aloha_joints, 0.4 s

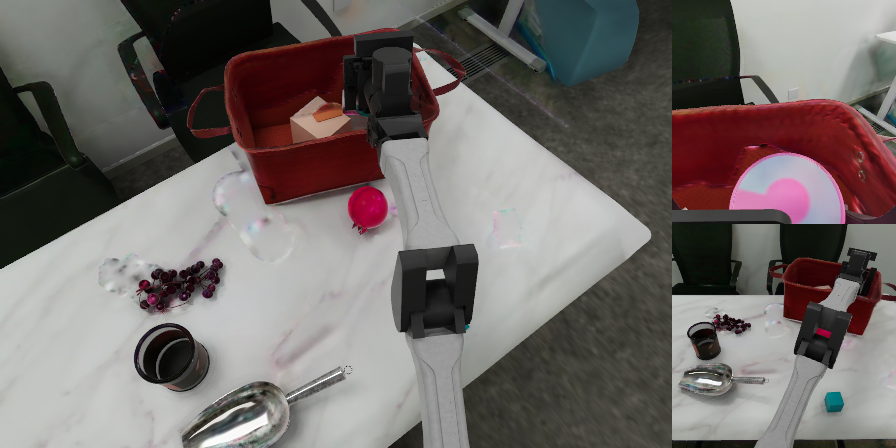R joints -49 156 150 -12 -1 -1, 483 -546 132, 63 -71 -32, -74 -67 1, 68. Camera 170 19 771, 27 -39 -88, -82 -57 0
[-0.849, 2.726, 2.613, -0.212, -0.009, -0.010, 0.92]

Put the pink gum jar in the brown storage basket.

[-0.848, 2.722, 2.604, -0.191, 0.008, -0.006, 0.37]
